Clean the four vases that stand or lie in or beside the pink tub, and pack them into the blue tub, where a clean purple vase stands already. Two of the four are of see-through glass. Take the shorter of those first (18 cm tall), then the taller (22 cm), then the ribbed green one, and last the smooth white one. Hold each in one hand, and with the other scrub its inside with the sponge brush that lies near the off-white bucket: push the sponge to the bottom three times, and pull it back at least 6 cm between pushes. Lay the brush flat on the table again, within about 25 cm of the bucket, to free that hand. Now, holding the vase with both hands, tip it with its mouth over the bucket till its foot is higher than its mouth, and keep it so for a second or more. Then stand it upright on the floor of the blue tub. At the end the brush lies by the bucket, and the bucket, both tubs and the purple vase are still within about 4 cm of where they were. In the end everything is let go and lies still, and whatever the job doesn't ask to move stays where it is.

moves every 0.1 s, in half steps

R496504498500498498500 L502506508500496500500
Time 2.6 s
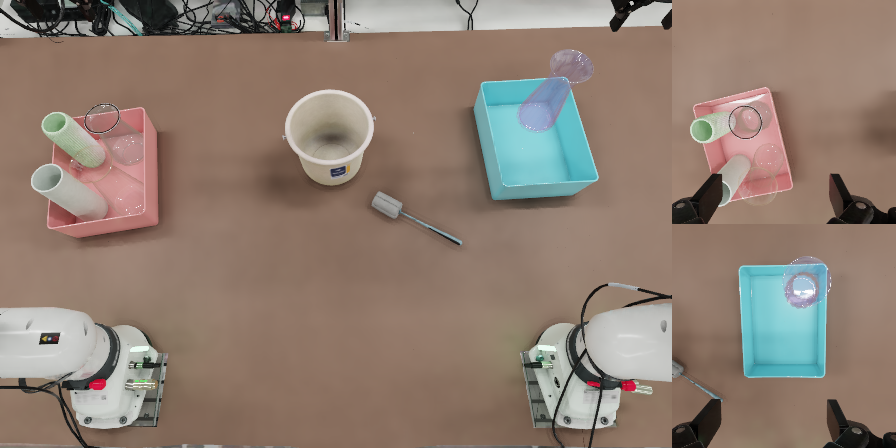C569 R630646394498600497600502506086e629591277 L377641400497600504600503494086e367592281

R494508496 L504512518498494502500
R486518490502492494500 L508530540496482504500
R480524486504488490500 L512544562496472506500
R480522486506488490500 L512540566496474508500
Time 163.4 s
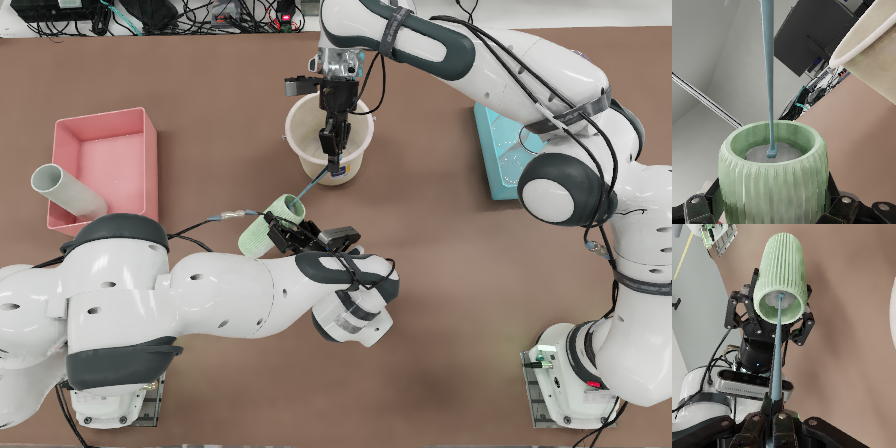C569 R495694351492569428531571564001e586634322 L461721341437505577552576538073e432626272

R506506488504498504499 L502496502
R468544470504496504499 L502496502
R448564462 L500496502
R436572460 L500496502
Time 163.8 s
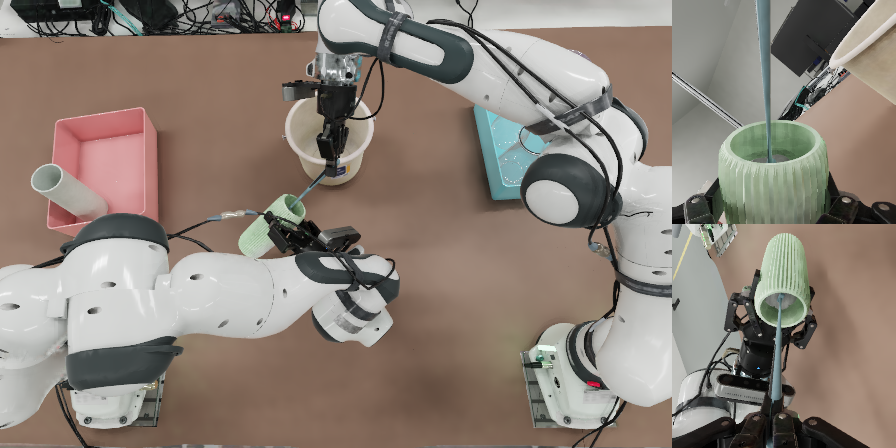C569 R494695350492569428530570564001e586632321 L461721341437505577552576538073e432626272

R448560472 L500496502
R448560474 L500496502
R446558478 L500496502
R440560478 L500496502
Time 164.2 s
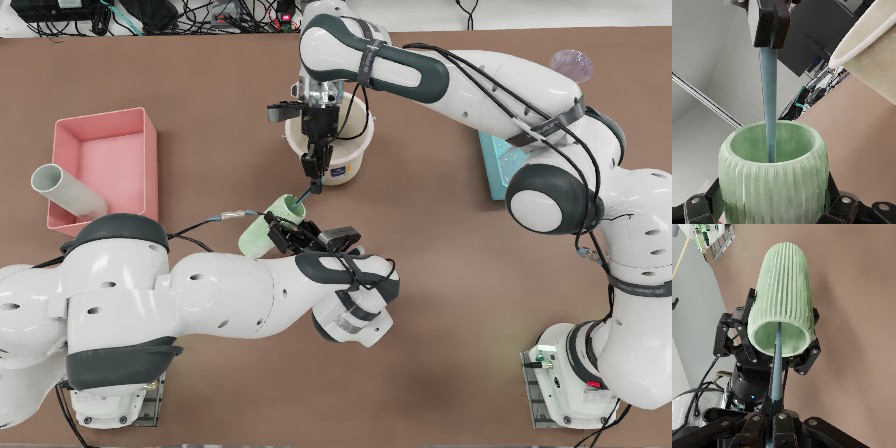C569 R484705344492569428529571565001e581637320 L461721341437505577552576538073e432626272

R450548484 L500496502
R464536490 L500496502
R474524496 L500494504
R516488514 L506490506
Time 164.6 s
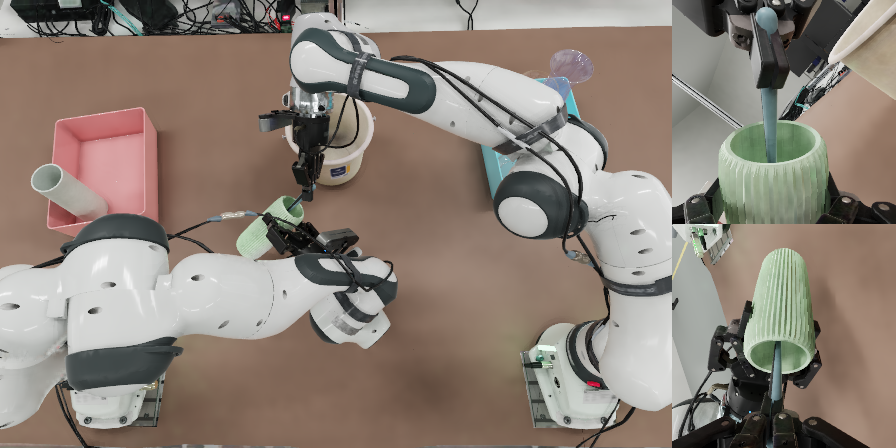C569 R480708342492569428528571565001e578641320 L460721341437504578552577537073e432626272

R552454530 L508488506
R584422544 L508490504
R612398552 L502494500
R614400546
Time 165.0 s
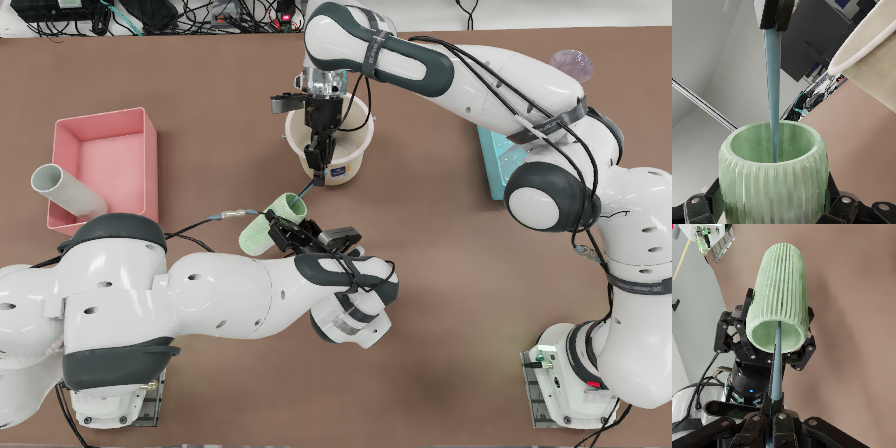C569 R489699349492569428530571564001e582637321 L462719342439504579553576537073e431625272

R602414534 L494504496
R552462508 L492508496
R506508486 L492508496
R470544470 L492508496
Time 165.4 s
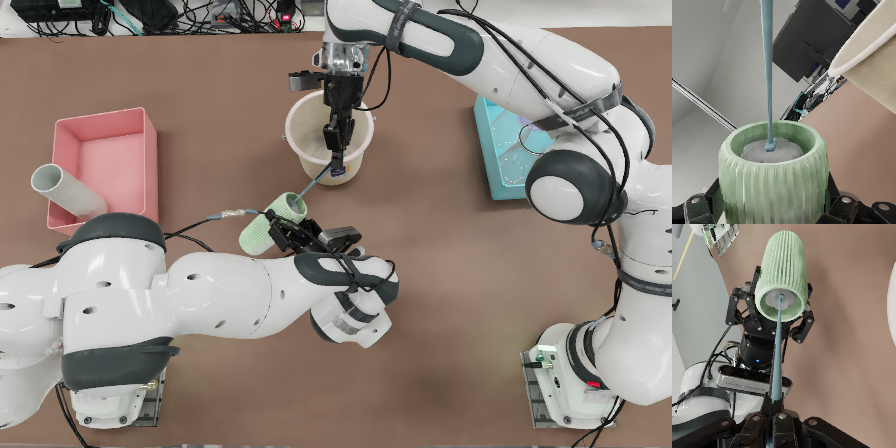C569 R496692352492569428530570564001e587632321 L462719342439504579553576537073e431625272

R448566462 L492508494
R438574462 L492508494
R450562470 L492508496
R448560474 L492508496
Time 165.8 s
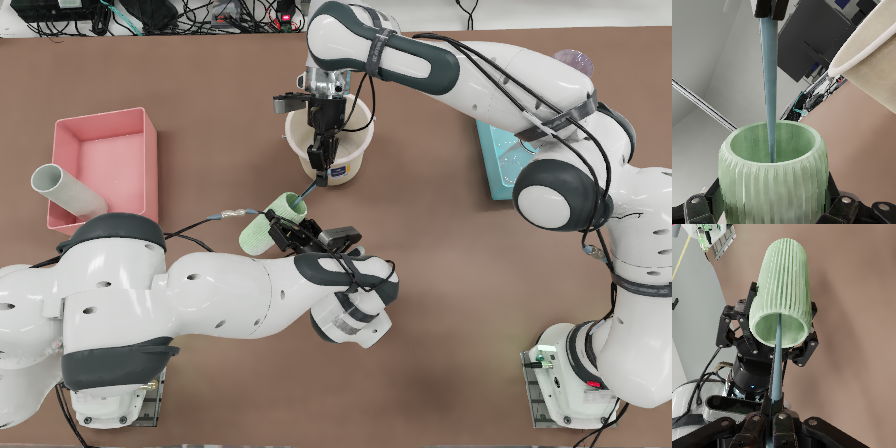C569 R488701346492569428529570565001e583635320 L462719342439504579553576537073e431625272

R448558476 L492508496
R440560474 L492506496
R450550480 L492506496
R464538488 L492506496
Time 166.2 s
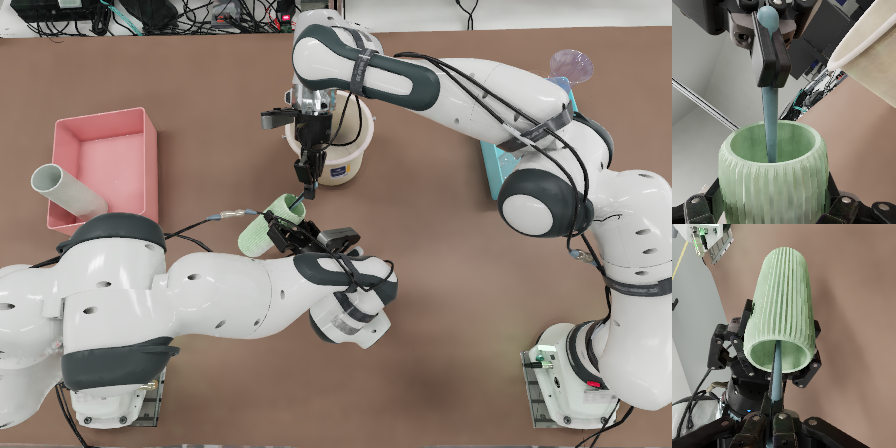C569 R481708342492569428529571565001e579640320 L460721341438505579552577536073e431625272

R474528494
R506498508 L506494502
R534474520 L510492502
R562446532 L510492502
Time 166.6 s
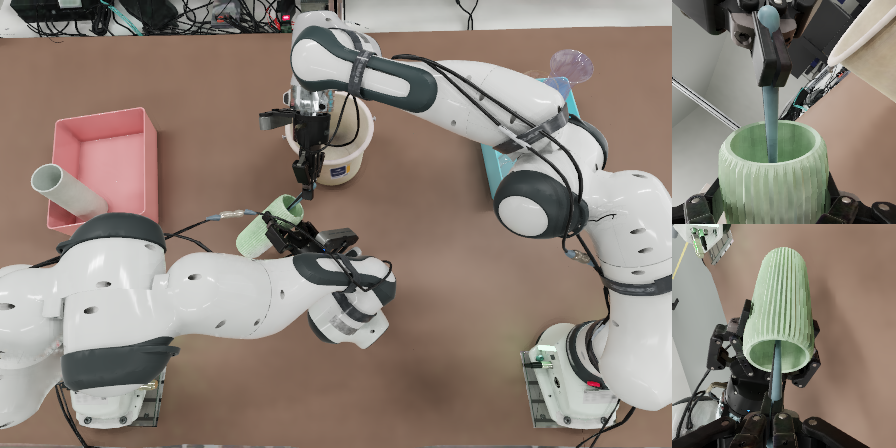C569 R481708343492569428528571565001e578642320 L460721341438505579552577536073e431625272

R588422542 L508494502
R608404546 L504496500
R616398544
R616400542 L498504496
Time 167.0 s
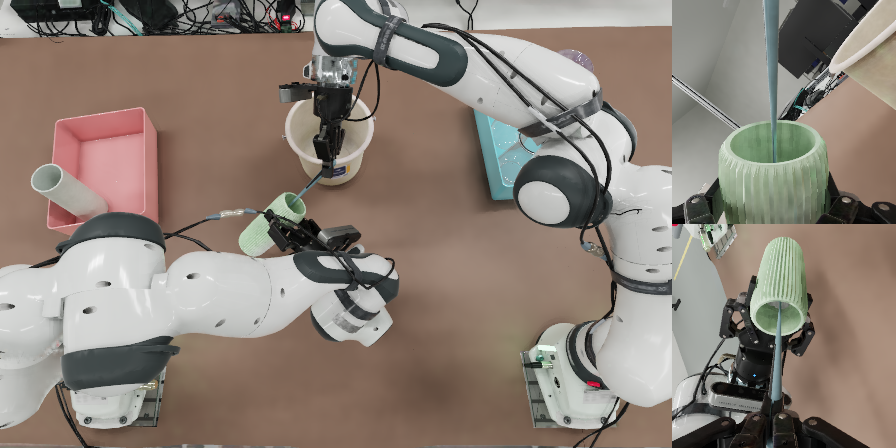C569 R494695351492569428530571564001e585635322 L461720342438505578553576537073e431625272

R614404538 L498504496
R612408536 L498504496
R610412538 L498504496
R598426532 L498504496
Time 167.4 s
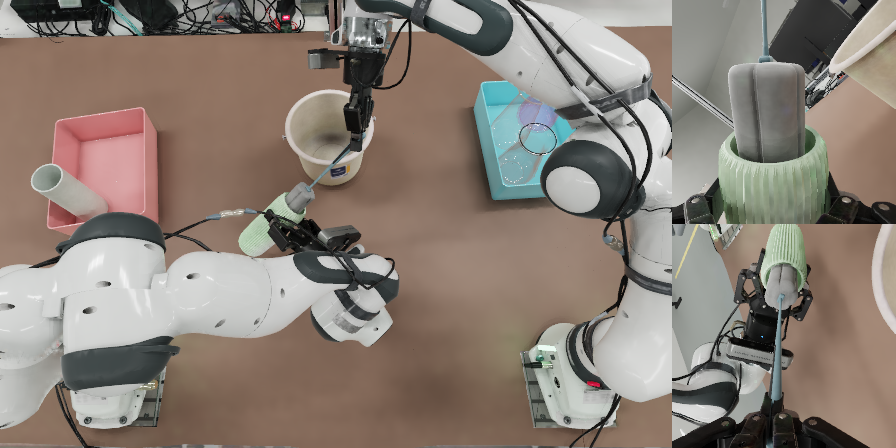C569 R506682357492569428530570564001e592628322 L461719342438505578553576537073e431625272

R584438526 L498504496
R556464514 L496504498
R534482504 L496504500
R518496498 L494504500
